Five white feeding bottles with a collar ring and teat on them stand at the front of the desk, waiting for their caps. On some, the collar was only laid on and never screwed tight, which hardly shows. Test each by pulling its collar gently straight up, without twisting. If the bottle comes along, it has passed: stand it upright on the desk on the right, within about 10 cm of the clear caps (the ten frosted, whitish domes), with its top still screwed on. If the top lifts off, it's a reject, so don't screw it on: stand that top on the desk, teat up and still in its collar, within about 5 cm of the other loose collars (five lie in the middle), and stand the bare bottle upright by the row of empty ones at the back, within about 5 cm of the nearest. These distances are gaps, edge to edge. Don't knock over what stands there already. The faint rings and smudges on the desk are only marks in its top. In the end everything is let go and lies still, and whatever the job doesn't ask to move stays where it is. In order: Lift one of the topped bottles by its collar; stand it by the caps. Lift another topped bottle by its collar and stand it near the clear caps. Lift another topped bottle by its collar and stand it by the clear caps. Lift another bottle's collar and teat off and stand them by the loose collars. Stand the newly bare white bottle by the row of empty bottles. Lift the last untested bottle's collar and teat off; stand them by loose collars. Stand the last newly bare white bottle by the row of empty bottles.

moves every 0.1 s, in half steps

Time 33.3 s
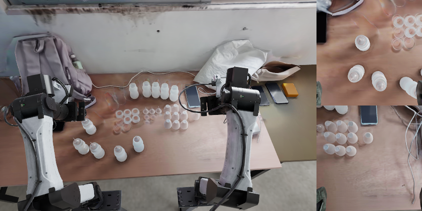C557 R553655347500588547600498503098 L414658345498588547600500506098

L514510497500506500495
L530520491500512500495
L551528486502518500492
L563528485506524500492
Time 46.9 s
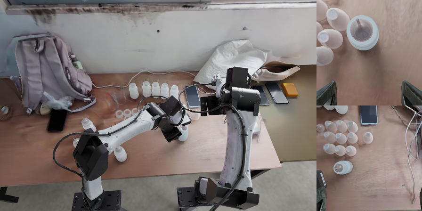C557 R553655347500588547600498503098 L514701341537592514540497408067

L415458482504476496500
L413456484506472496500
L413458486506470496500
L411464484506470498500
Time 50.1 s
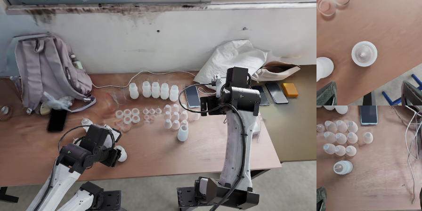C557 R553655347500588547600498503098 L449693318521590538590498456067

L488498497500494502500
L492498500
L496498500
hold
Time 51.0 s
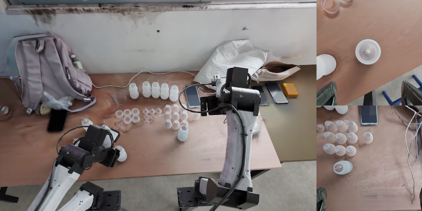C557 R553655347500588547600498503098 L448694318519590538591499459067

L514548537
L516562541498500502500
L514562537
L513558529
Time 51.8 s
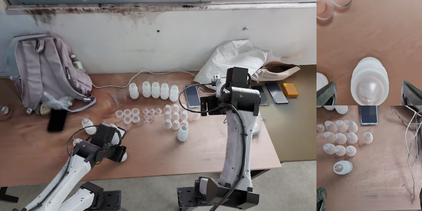C557 R553655347500588547600498503098 L451708326518590539591499459067

L502514504500500500495
L502510502500500500495
L502506502500500500492
L502506502500500500492
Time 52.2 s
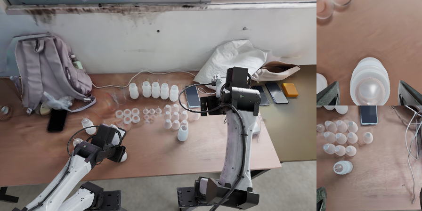C557 R553655347500588547600498503098 L451709326518590539591499460059

L502506504500502500492
L502506504500502500492
L502506502500502500492
L500502500500502500492
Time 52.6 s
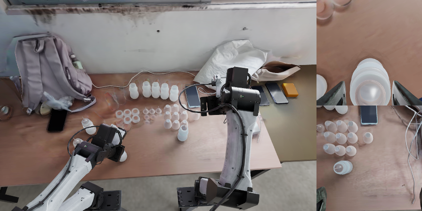C557 R553655347500588547600498503098 L451709327518590539592499460049

L500500500500502500492
L500500500500500500492
L500500500500502500492
L500500500500502500492
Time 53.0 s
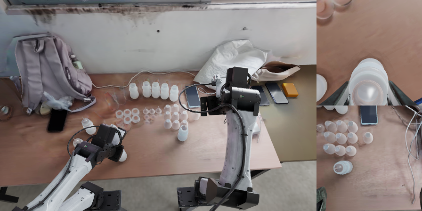C557 R553655347500588547600498503098 L451709327518590539592499460038

L500500500500502500492
L502500500500500500495
L502500500500500500495
L502492502500500500506
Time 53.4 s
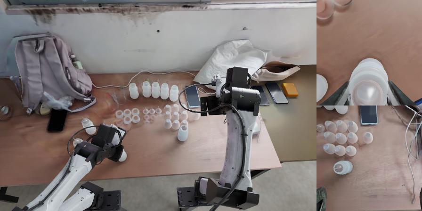C557 R553655347500588547600498503098 L451709327518590539592499460037

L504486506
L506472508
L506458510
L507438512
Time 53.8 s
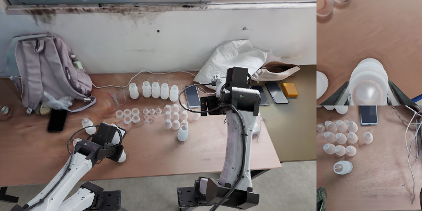C557 R553655347500588547600498503098 L450708326517592536592499460037

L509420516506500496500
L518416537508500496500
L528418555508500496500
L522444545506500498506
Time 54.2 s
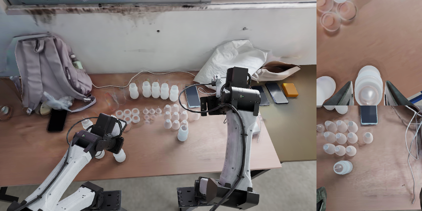C557 R553655347500588547600498503098 L452698331518591538592499460034

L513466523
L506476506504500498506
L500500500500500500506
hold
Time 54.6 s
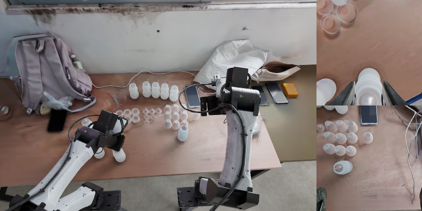C557 R553655347500588547600498503098 L453698333517592536592499460028

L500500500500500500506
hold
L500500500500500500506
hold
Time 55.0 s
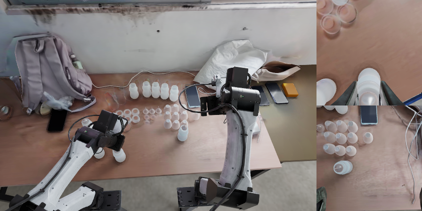C557 R553655347500588547600498503098 L453698333517592536592499460024

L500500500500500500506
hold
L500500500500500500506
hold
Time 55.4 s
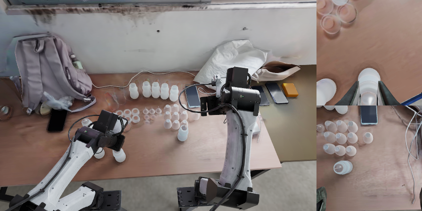C557 R553655347500588547600498503098 L453698333517592536592499460018

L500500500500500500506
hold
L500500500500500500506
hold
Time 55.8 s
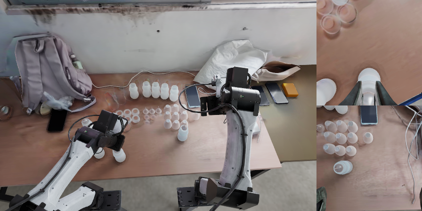C557 R553655347500588547600498503098 L453698333517592536592499460015

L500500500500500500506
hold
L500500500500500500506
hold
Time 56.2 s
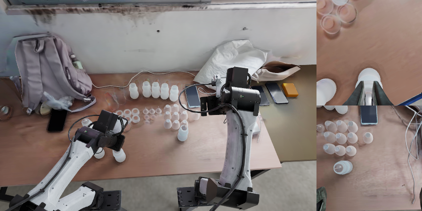C557 R553655347500588547600498503098 L453698333517592536592499460009

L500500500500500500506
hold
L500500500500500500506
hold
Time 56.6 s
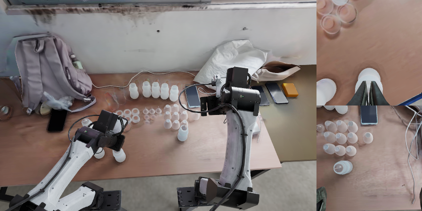C557 R553655347500588547600498503098 L453698333517592536592499460005

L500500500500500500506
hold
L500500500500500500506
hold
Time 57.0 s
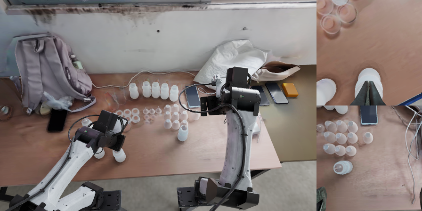C557 R553655347500588547600498503098 L453698333517592536592499460001

L500500500500500500506
hold
hold
L500500500500500500540
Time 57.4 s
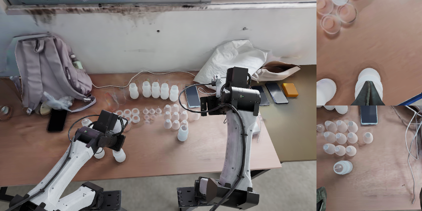C557 R553655347500588547600498503098 L453698333517592536592499460000

L500500500500500500540
L498492498500500500540
L498482494500500500529
L493464488500500500519
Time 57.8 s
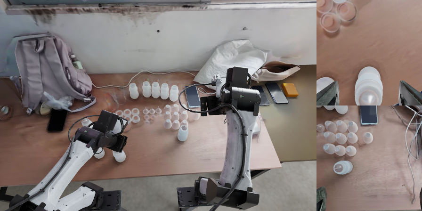C557 R553655347500588547600498503098 L453698332517592535592499460062

L491442484504500498505
L487438473510500496500
L482450465512498495500
L485466471510498496500
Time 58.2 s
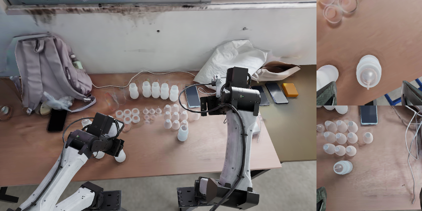C557 R553655347500588547600498503098 L450693326517592536592499460067

L485484473506498496500
L483500471
L481510467
L485508469
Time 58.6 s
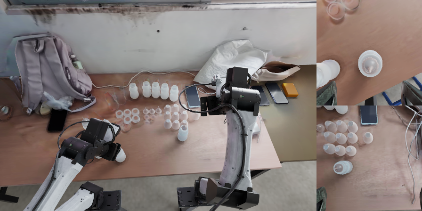C557 R553655347500588547600498503098 L448692322517591538592499461067

L489506473
L491506478
L491508478
L491506478
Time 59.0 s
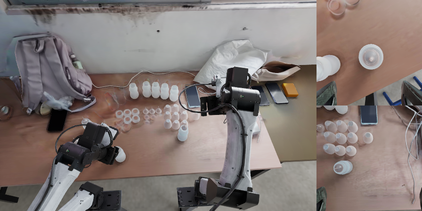C557 R553655347500588547600498503098 L446692320517590539592500461067

L493506478500500500500
L495504482
L497504486
L498502490
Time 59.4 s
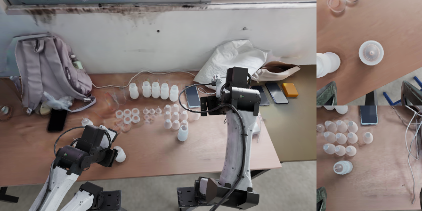C557 R553655347500588547600498503098 L445693318517590540592500461067

L498502492
L500502492
L500500492
L498500494
hold
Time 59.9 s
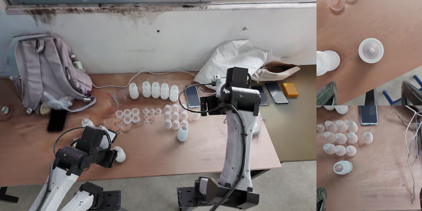C557 R553655347500588547600498503098 L445693317517590539592500461067

hold
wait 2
L508514510
L513528523
L518546537
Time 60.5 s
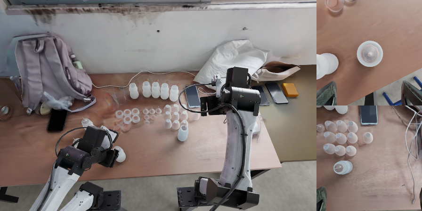C557 R553655347500588547600498503098 L446695318518590540592499460067

L520558543
L518560539
L515554533
L509542518
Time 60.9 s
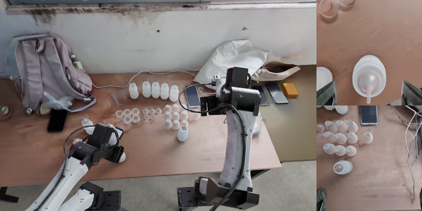C557 R553655347500588547600498503098 L449705325518590539592499461067

L504532510
L502522504
L502516506
L502510506500498498495
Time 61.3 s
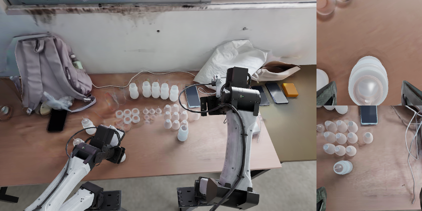C557 R553655347500588547600498503098 L450709325518591538592499461066

L502506506500498498495
L502504506500498498492
L502502506500500500492
L500502508502500500492
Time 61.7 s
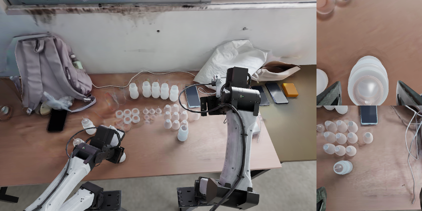C557 R553655347500588547600498503098 L450709325517591538592499461056

L500502508502500500492
L500500506502500500492
L500502502500500500492
L500500502500500500492
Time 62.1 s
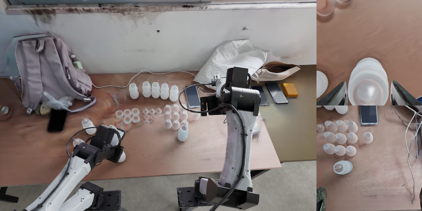C557 R553655347500588547600498503098 L450709326518591539592499461044

L500500502500500500492
L500500502500500500492
L500500500500500500492
L500500500500500500492
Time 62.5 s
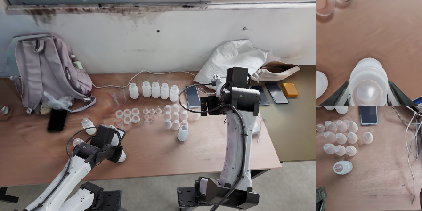C557 R553655347500588547600498503098 L450709326518591538592499461037

L498500500500500500495
L500500500500500500495
L500492504500500500506
L502486506
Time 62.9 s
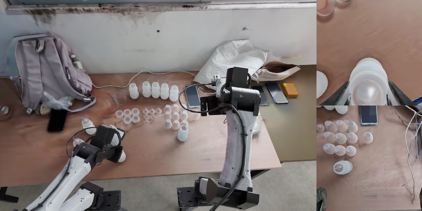C557 R553655347500588547600498503098 L450709326518591538592499461037

L502472508
L504458510
L505438512
L507420518506500496500
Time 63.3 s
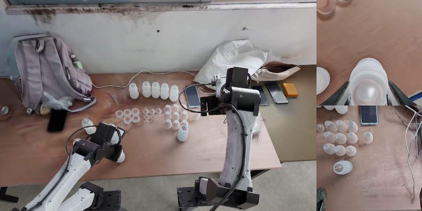C557 R553655347500588547600498503098 L450706326516592536592499461037

L516416539508500496500
L523420557508500496500
L520444545
L511464523
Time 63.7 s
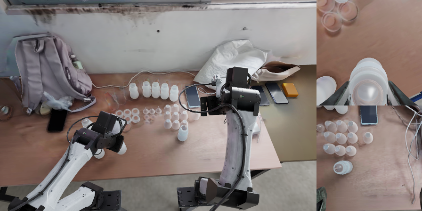C557 R553655347500588547600498503098 L452698332517592537592499461037

L504474508
L504472508
L504474508
L504476506
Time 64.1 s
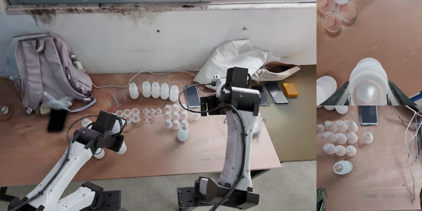C557 R553655347500588547600498503098 L453697332517591537592499461037

L502480506
L502488502
L500494500
hold
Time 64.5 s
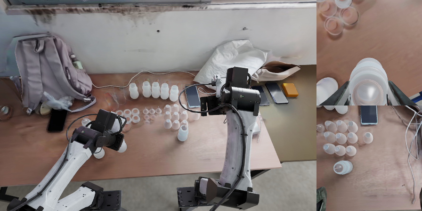C557 R553655347500588547600498503098 L453695333517591538592499461037

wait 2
L516494501500506500500
L534488504500514500500
L560488507500522500500
L578496506498528502500
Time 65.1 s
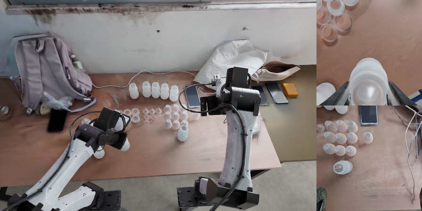C557 R553655347500588547600498503098 L458693334520591537589499454037

L586502504498530502500
L588502508500528500500
L590504510502526500500
L590504508502526500500
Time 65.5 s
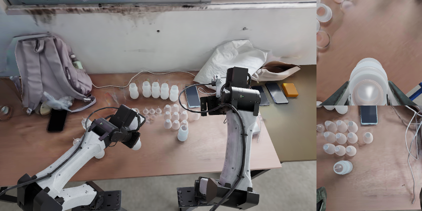C557 R553655347500588547600498503098 L472693334525591532580499440037

L590508508500524500500
L590508508500522500500
L592510508500522500500
L592510506502520500500
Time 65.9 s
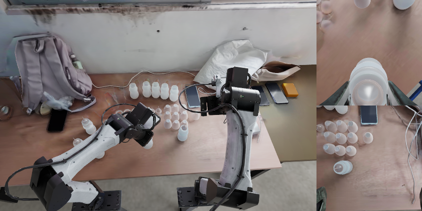C557 R553655347500588547600498503098 L487694336529591529572499431037

L592512506502520498500
L592514506502518498500
L590520506500516500500
L590524506500516500500
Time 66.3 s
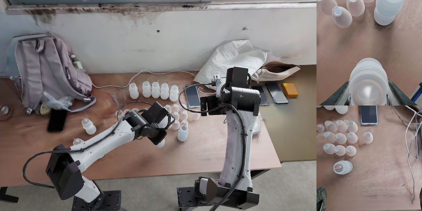C557 R553655347500588547600498503098 L501696337532591526565499424037

L586530504500514500500
L578532504500514500500
L560528501500510500500
L544532498500508500500
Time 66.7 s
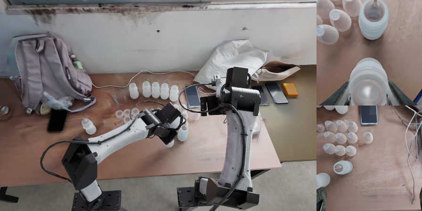C557 R553655347500588547600498503098 L511699338533591524561499421037

L536536498500506500500
L530538497
L524536495
L516534493
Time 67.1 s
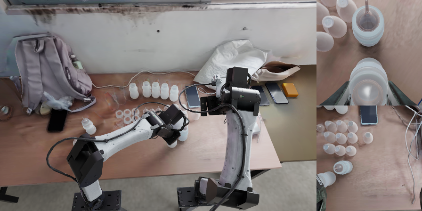C557 R553655347500588547600498503098 L515703339534591524560499420037

L512534493
L506538490
L503546488498504504500
L497552486496504506500
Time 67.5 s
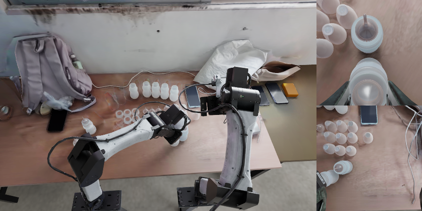C557 R553655347500588547600498503098 L517703340537589526560499420037

L495554482494504508500
L495548482494504510500
L495542484496504508500
L495540484496504508500
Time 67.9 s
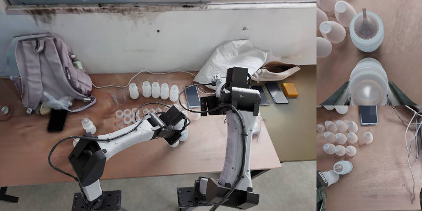C557 R553655347500588547600498503098 L517705340536589526560499420037

L495538484496504508500
L495536484496504508500
L497530486496502506500
L498518492
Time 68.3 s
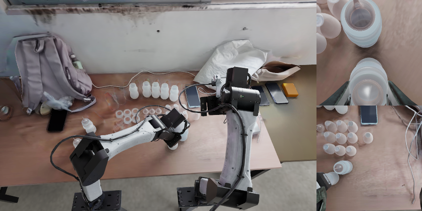C557 R553655347500588547600498503098 L516709338534591524559499419037

L500508496
hold
hold
hold
hold
